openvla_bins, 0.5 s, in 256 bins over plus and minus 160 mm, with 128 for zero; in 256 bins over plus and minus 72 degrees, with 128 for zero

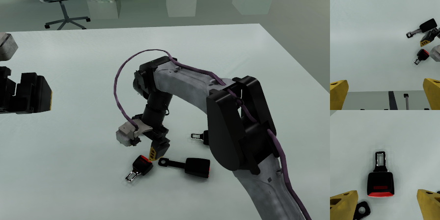R -69 113 597, -34 88 32, -78 -46 42, 75. L -264 -7 360, -3 28 96, 100 -6 5, 94. Camera 575, 0 -71 -71

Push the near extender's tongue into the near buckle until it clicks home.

128 128 127 128 128 127 200 128 128 128 128 128 128 255
